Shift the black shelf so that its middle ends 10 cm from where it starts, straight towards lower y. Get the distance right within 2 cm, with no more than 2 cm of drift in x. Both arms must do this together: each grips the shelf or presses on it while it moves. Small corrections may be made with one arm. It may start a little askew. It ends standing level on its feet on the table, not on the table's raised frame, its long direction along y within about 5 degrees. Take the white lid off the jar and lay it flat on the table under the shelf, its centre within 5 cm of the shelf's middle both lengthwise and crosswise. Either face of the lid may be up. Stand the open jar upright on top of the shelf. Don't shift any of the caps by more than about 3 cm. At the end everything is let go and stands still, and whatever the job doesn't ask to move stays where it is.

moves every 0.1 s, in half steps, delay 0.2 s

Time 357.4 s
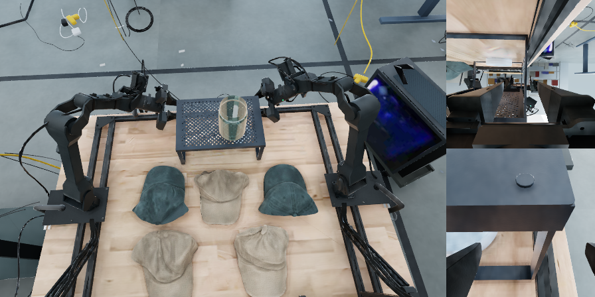C563 R532718406422563496495499600079 L461715400590544505493502600051

R500500500500500500460 L498500499500500500462
R500502500500500500460 L498500499500500500481
R500500500500500500465
R500498500500500500480
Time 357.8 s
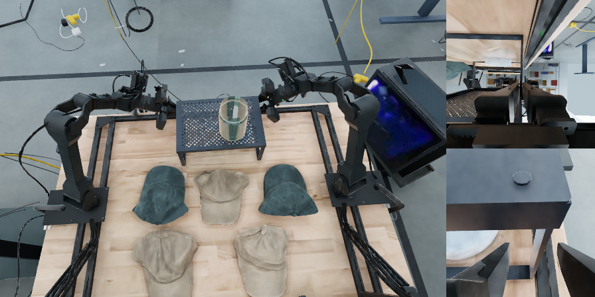C563 R532718406422563496495500600028 L461715401589544506492502600004

hold
hold
hold
hold
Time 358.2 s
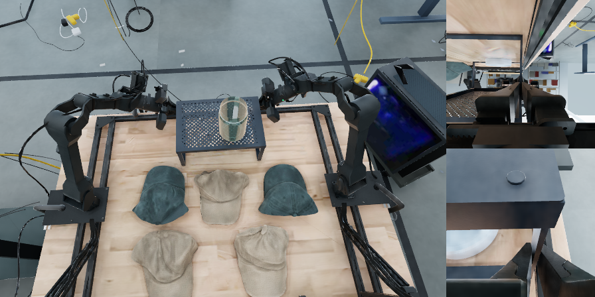C563 R532718406422563496495500600004 L461715400589544506493502600003

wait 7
R506502502 L506500502
R510500501 L512500502
R523500500 L525500500
R534502501 L534498501
R543502504 L542500502
R546500503 L548500502
R552502503 L553500499
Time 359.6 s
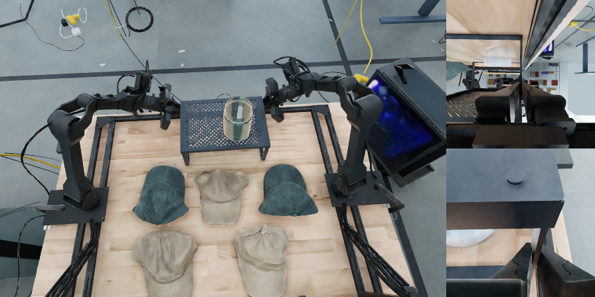C563 R537718406422563496495500600004 L466715401589544506493501600003

R554502504 L555500500
R552500503 L552500501501498498498
R550500502501498498497 L552500501
R544500502 L546500501
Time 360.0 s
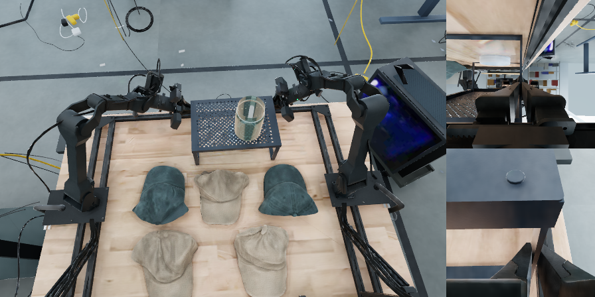C563 R548718407422563496494500600004 L477715401589544507492501600003

R539500505 L540498501
R527502503 L527502501
R516500501 L518502502
R508500501 L511502499
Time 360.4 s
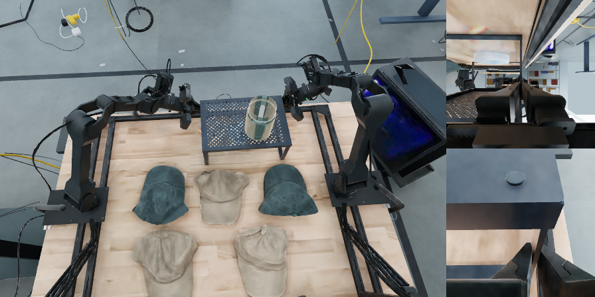C563 R555718407423563495493500600004 L484715401590544507492501600003

L504502499
hold
hold
hold
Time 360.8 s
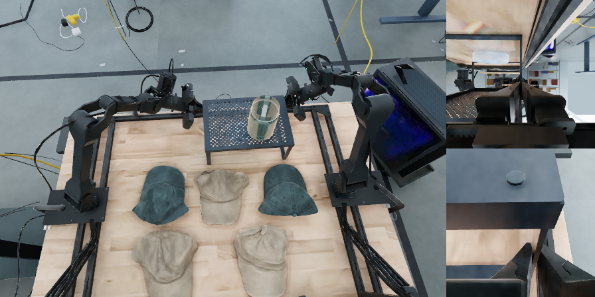C563 R557718407423563495493500600004 L486715402590544507492501600003

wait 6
R500500500500500500540 L500500500500500500540
R500500500500500500540 L500502500500500500540
R500498500500500500533 L500500500500500500534
R501500498500500500513 L499498502500500500514
hold
hold
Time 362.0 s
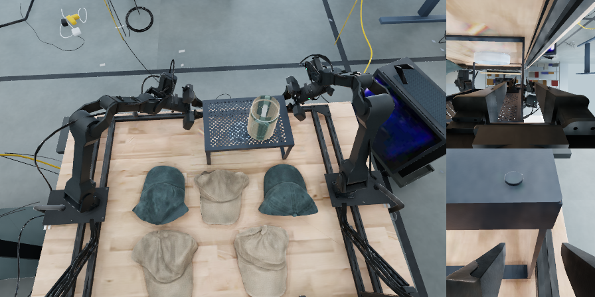C563 R557718408423563495493500600044 L486716401589545506492502600045

L499496502
L499496502
R504498501 L495496502
R508498501 L492496499
R523496502 L475494500
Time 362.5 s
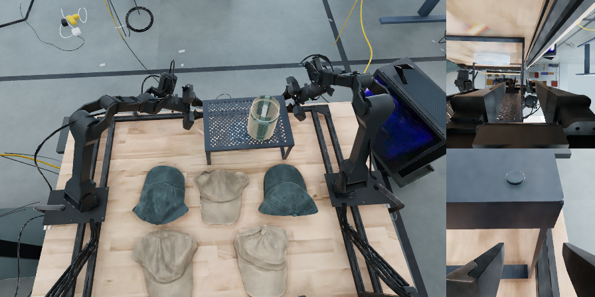C563 R557718408422563495494500600044 L486716401589545506492503600045

R535492504 L465490498
R544482502 L456482498
R544474502 L454474497
R535470502 L463468496
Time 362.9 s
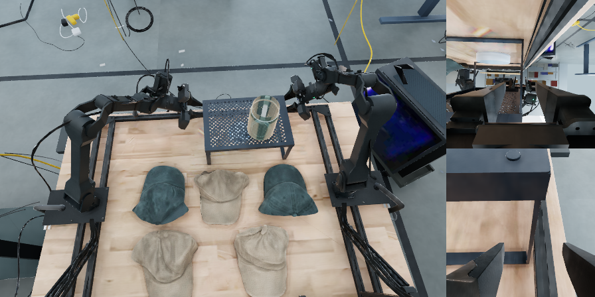C563 R562717408422563495494500600044 L481715401589545506492503600045

R527470503 L471470498
R512482502 L485482501
R504494501 L496494499
hold
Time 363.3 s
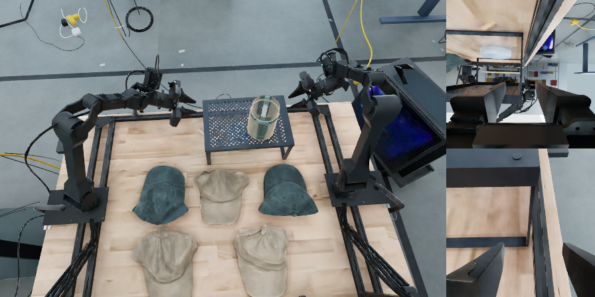C563 R569711408422563495494500600044 L475709400589544506492503600045

hold
hold
hold
hold
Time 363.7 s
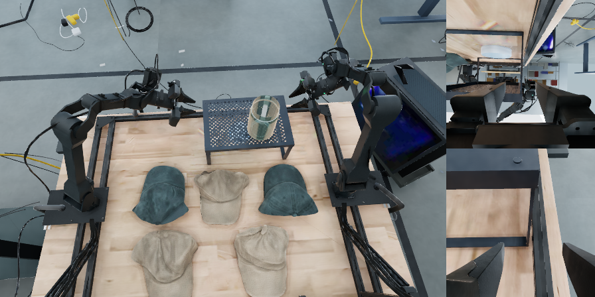C563 R569711408422563495494500600044 L474709400589544506492503600045

hold
hold
hold
hold
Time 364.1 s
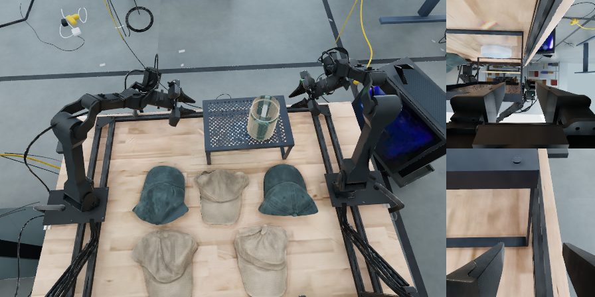C563 R569711409422563495493500600044 L474709400589544506492503600045

hold
hold
hold
hold
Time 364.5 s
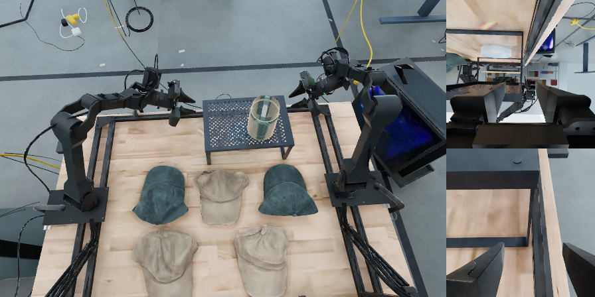C563 R569711408422563495493500600044 L474709400589544506492503600045

done
